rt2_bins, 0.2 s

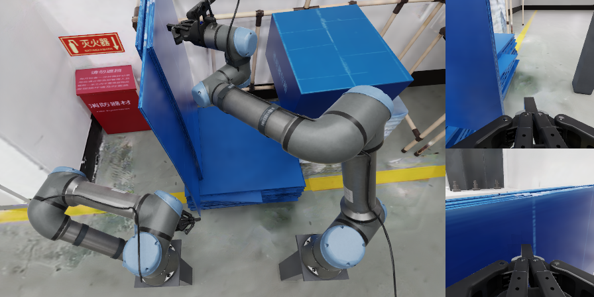R 680 211 1156, 56 81 -17, 82 -57 0, 0. L 242 194 344, 23 -92 -33, -97 -25 0, 0. Camera -128 45 1677, 52 0 -86, -3 -100 -2

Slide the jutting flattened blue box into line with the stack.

0 128 129 128 128 128 128 255 128 127 128 128 128 128 255
